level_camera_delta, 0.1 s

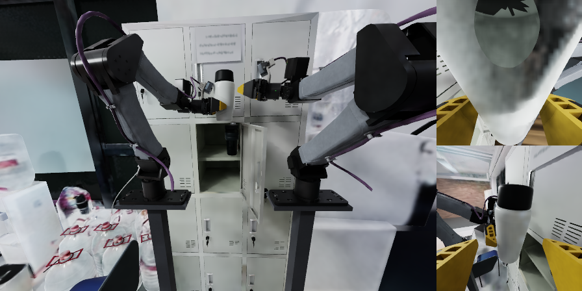R 103 -75 595, -91 -9 41, 41 -2 91, 93. L 21 -17 631, 100 5 1, 2 -8 -100, 78. Camera 274, -1 23 97, 100 3 0

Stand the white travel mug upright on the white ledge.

R499501498500498500500 L500482496510501497488
